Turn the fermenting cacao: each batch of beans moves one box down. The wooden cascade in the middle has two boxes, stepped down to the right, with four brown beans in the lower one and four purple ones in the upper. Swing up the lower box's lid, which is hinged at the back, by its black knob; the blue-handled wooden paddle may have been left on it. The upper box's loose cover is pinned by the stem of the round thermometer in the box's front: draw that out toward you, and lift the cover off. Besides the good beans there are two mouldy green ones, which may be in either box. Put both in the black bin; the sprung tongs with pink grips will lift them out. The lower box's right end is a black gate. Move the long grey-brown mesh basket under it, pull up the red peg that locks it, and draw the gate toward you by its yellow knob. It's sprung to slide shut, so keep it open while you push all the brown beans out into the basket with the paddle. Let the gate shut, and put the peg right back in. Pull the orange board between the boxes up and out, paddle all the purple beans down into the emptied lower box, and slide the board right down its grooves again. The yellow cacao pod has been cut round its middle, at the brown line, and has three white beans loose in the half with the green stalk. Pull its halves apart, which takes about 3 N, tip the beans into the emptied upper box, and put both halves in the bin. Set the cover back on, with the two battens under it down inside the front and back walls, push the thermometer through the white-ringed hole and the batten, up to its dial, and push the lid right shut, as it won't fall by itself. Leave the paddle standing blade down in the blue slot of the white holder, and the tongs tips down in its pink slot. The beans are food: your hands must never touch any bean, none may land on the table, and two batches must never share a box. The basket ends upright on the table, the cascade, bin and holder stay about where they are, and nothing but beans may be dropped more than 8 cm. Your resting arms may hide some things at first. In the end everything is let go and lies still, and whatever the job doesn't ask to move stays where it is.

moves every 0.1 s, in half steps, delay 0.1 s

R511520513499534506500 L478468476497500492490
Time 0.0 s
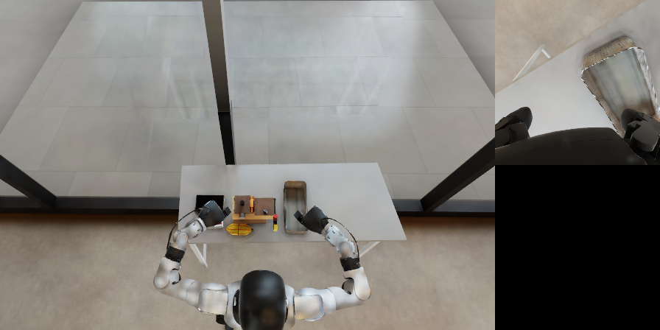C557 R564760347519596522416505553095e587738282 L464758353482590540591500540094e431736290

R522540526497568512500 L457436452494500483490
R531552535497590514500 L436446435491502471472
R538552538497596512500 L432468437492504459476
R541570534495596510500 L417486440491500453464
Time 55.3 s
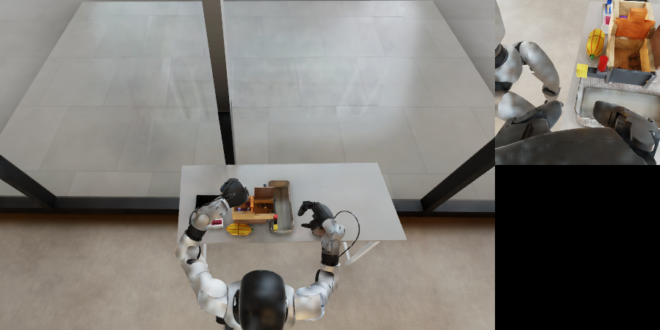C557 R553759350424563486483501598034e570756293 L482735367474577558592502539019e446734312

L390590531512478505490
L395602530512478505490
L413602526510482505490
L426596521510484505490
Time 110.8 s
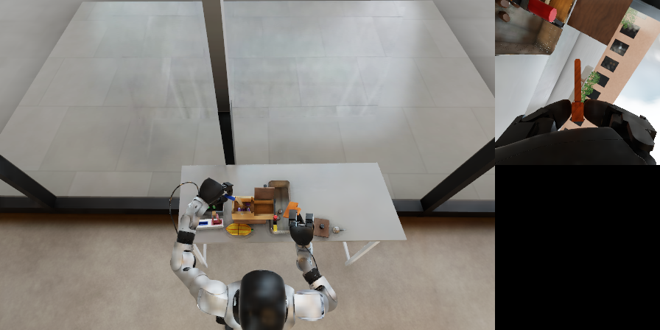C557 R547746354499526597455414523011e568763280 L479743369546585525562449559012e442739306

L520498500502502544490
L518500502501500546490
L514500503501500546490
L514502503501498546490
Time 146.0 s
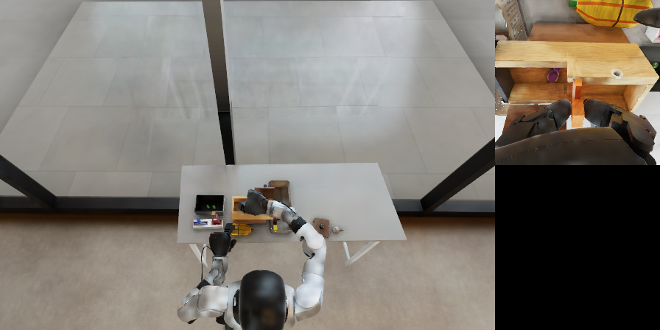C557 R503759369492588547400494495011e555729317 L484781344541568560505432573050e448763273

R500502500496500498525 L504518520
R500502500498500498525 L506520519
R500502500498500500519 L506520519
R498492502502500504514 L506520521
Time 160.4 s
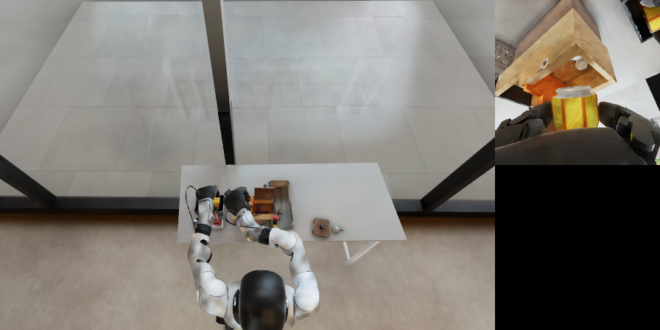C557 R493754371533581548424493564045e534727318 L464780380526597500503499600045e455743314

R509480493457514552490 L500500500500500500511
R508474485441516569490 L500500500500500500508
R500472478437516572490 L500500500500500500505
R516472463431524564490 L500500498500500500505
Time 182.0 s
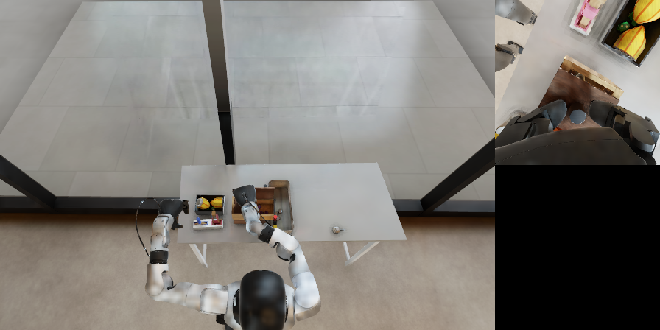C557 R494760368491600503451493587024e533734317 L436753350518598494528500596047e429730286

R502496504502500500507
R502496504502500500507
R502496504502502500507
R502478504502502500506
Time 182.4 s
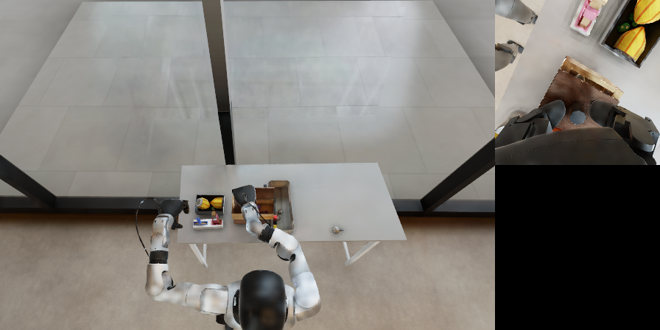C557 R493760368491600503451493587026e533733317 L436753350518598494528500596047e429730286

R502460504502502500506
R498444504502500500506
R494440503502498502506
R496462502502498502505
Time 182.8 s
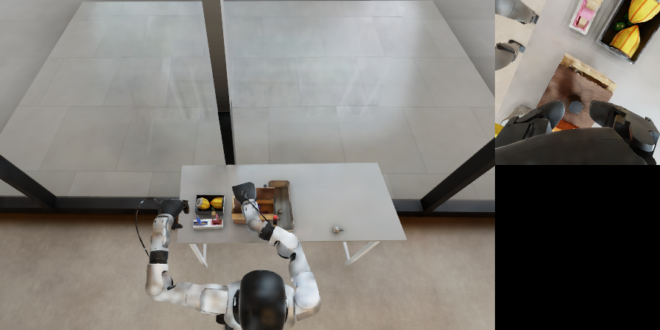C557 R494754369492600503452493587027e534730317 L436753350518598494528500596047e429730286

R498482502500500502505
R547478489501504494505
R595466475503508486505
R620474464508508481506
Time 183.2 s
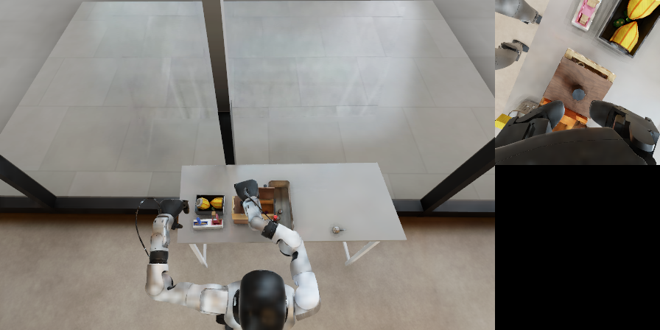C557 R500749369494600503454495589027e538728318 L436753350518598494528500596047e429730286

R613494453504504480506
R611524455504504480508
R609542458504504482508
R604554464506504482509
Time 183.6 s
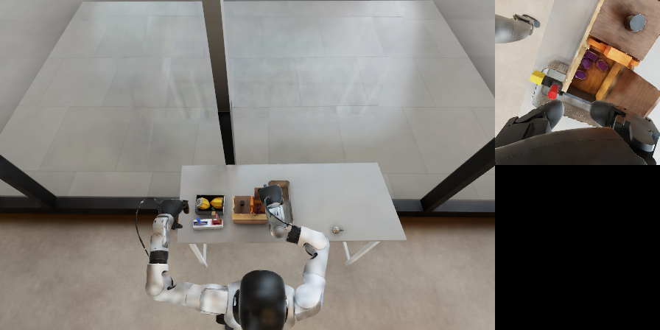C557 R524751362508600504459500591029e559727316 L436753350518598494528500596047e429730286

R606554468508504483509
R605554472510504483510
R607554472508504485509
R605554474508504485510
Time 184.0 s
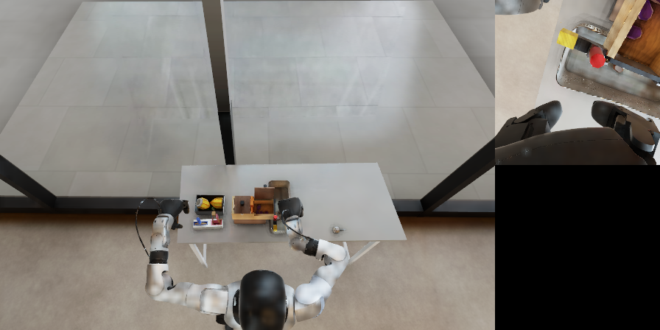C557 R545763355520598503465504594033e574733306 L436753350518598494528500596047e429730286

R607554476510506483509
R607552476510506485509
R613554479510506483508
R615554479508508483509
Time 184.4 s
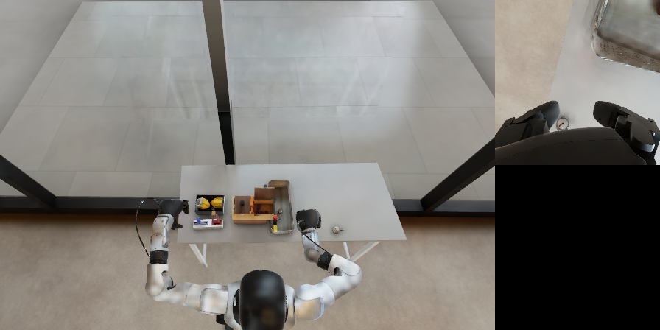C557 R566775349531595504469506595037e582736294 L436753350518598494528500596047e429730286

R617556479508508483509
R577532489507506491508
R538508500504504496506
R510492505504502500506
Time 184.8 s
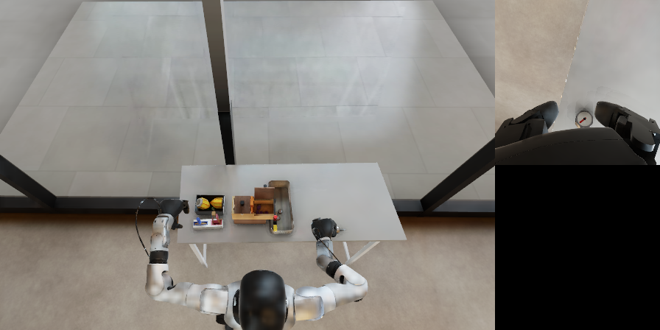C557 R582785345539592505473506596040e585738286 L436753350518598494528500596047e429730286

R506494503502502500505
R506494503504502500505
R506494503504502500505
R506494503502500500505
R504498500500500500505
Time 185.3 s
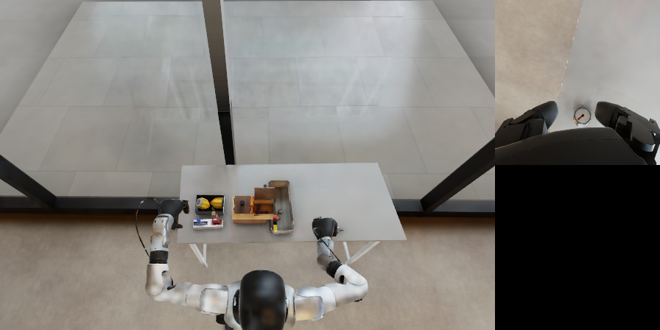C557 R582784346539592506473505596041e585737286 L436753350518598494528500596047e429730286

R502500498500500500505
R500500500500500500505
R500500500500500500505
R539506516500500500505
R577510532500500500505
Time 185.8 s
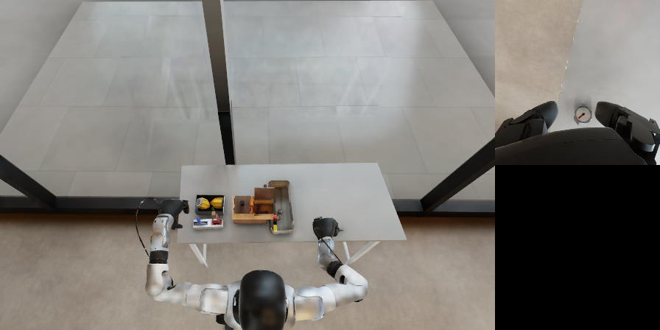C557 R583784346539592507473504596041e585737286 L436753350518598494528500596047e429730286

R579522530500502500505
R556530522500502500505
R525538510500500502505
R514540505500500500505
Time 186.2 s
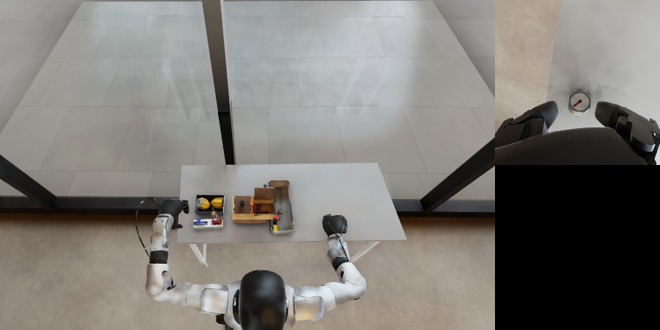C557 R595789350539592506474505596041e584739288 L436753350518598494528500596047e429730286

R506526503500500500505
R504514498498500500505
R502504496498500500505
R498504498498500500505
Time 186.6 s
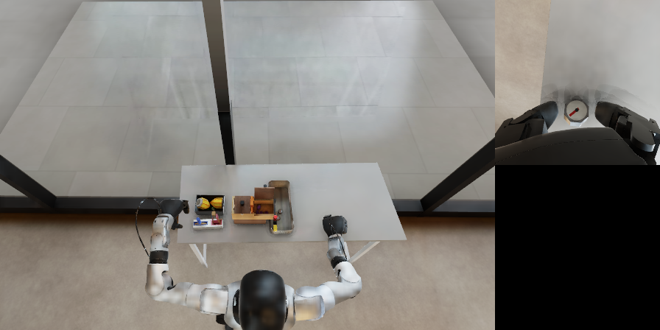C557 R595792351539592507474504596041e583742289 L436753350518598494528500596047e429730286

R500504498498500500460
R500504498498500500460
R500504498500500500470
R498502500500500500479
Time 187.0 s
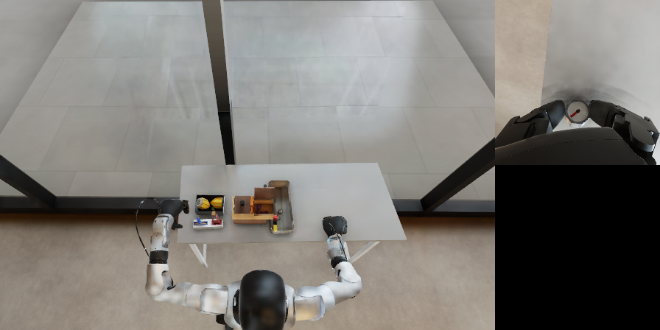C557 R595792351539592507473504596024e583742289 L436753350518598494528500596047e429730286

R498502500500500500479
R498502498500500502479
hold
hold
hold
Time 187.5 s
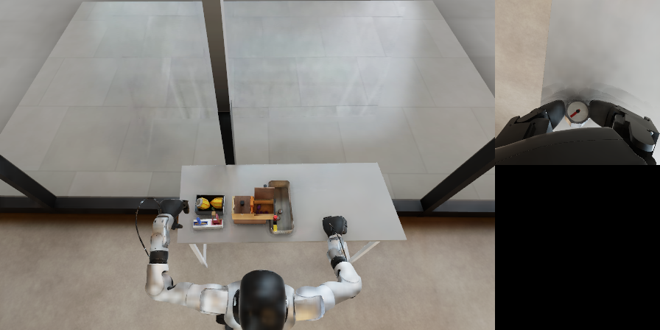C557 R595792351539592507474504596024e583742289 L436753350518598494528500596047e429730286

hold
R500488498
R500474500
R500462502
R502454504
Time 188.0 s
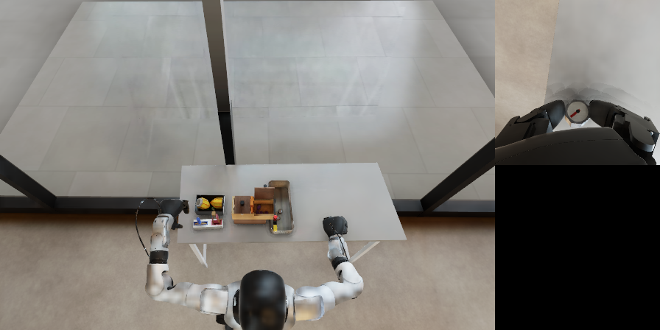C557 R595791350538592505473506596024e584740288 L436753350518598494528500596047e429730286

R451444503506482497490
R401440502511462493490
R365436501513446491490
R358438496513444491490
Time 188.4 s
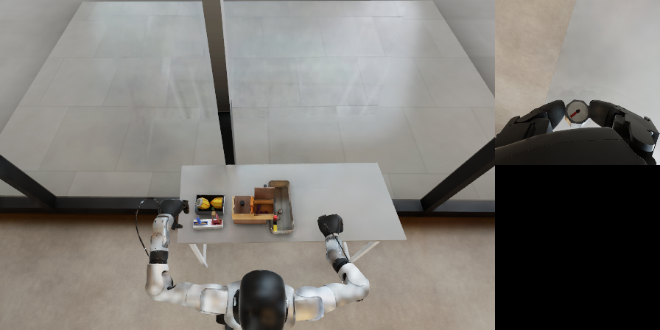C557 R585783349539591512461505592024e586735286 L436753350518598494528500596047e429730286

R358436496515444491490
R358436494515444491490
R360436492515444491490
R358438490513444491490
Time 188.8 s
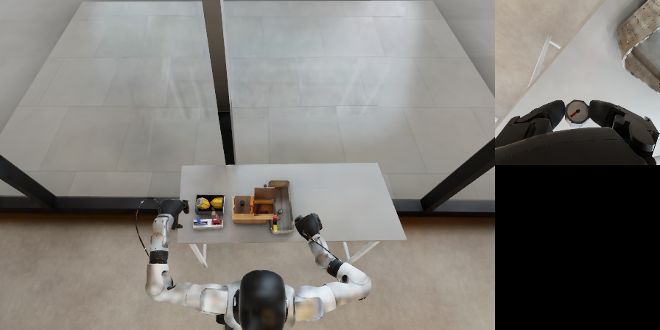C557 R561773348535589530433502574024e586732288 L436753350518598494528500596047e429730286

R356442490513442493490
R358442488513442493490
R360446488513444491490
R361448486511444491490e456510562
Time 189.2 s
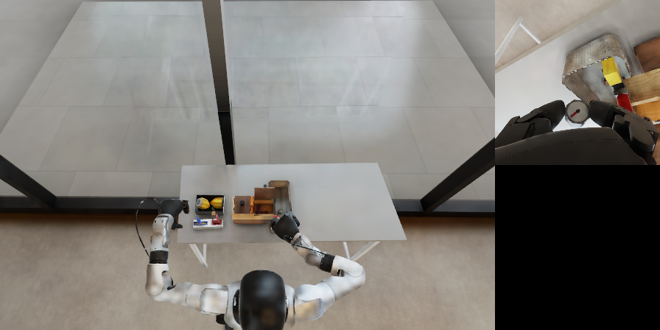C557 R536763347525585546412501547024e582733295 L436753350518598494528500596047e429730286

R360462488511444491490e443514565
R360472490513444491490
R364492497515446491490
R366512495513446491490
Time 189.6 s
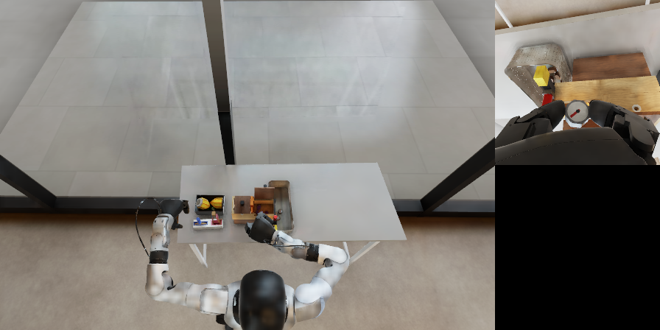C557 R509758345510582557401503513024e572735307 L436753350518598494528500596048e429730286

R408534499511462495490
R447544503508478497490
R481526506506492499490
R488506503506496501490
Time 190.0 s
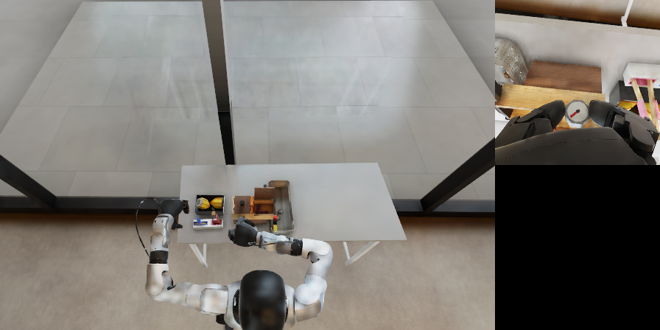C557 R494764344500579561401507491024e561738313 L436753350518598494528500596048e429730286

R492492501
R492488499504498504490
R492488499
R490488499
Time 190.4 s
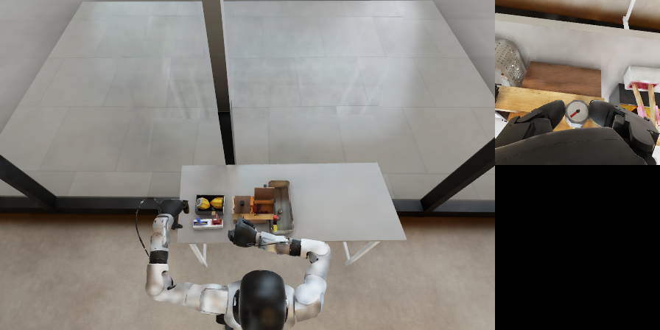C557 R494766344501579562401508491024e561738313 L436753350518598494528500596048e429730286

R492488499
R496490502
R498494502
R498496502
